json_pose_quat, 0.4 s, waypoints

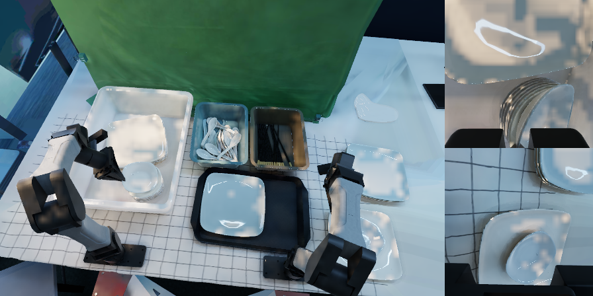R 160 -457 135, 2 -50 -87, 6 -87 50, 28. L 237 317 107, 16 -46 -87, 30 -82 49, 2. Camera -112 -47 966, 51 2 -86, 7 -100 3
{"right": {"position": [0.160, -0.457, 0.135], "rotation": [0.257, 0.966, 0.032, 0.001], "gripper": 0.028}, "left": {"position": [0.237, 0.317, 0.107], "rotation": [0.248, 0.953, 0.169, 0.038], "gripper": 0.002}}

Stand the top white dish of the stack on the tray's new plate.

{"right": {"rotation": [0.256, 0.966, 0.032, 0.000]}, "left": {"position": [0.237, 0.287, 0.194], "rotation": [0.334, 0.907, 0.242, 0.085], "gripper": 0.000}}
